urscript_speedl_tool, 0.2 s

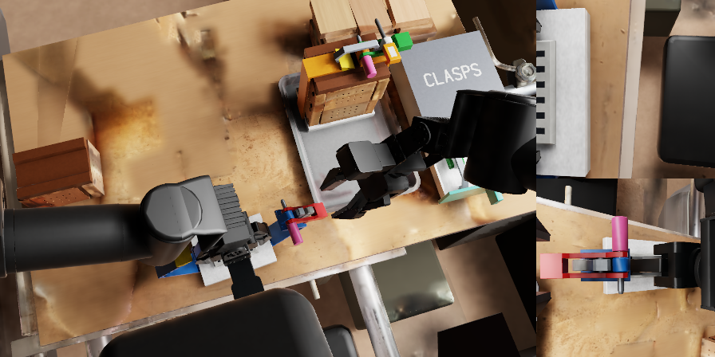R 112 818 231, -58 79 -21, -34 0 94, 42. L -63 916 169, 0 100 0, -94 0 -33, 92. Camera 932, 0 95 31, 100 0 0

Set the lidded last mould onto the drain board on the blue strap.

speedl(in_tool([0.000, 0.000, 0.000, 0.00, 0.00, 0.00]), a=5) # right
rq_move(154) # right
speedl(in_tool([0.002, -0.006, -0.027, 0.00, 0.00, 0.00]), a=5) # left
rq_move(20) # left
